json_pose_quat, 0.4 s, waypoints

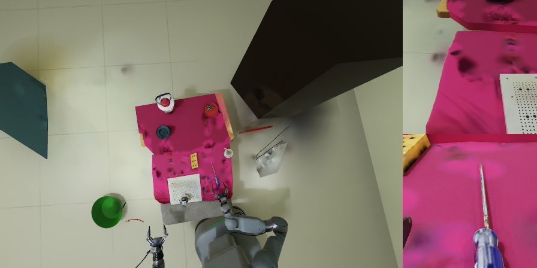R 416 -190 42, 95 -14 -28, -15 -99 0, 93. L 420 320 218, 92 -29 -25, -30 -95 -1, 101. Camera 799 -228 1154, 5 -3 -100, -46 -89 0
{"right": {"position": [0.416, -0.190, 0.042], "rotation": [0.046, 0.799, -0.060, 0.597], "gripper": 0.093}, "left": {"position": [0.420, 0.320, 0.218], "rotation": [0.089, 0.782, -0.121, 0.604], "gripper": 0.101}}

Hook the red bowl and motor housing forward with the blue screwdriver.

{"right": {"position": [0.422, -0.198, -0.016], "rotation": [0.047, 0.792, -0.064, 0.606], "gripper": 0.051}}
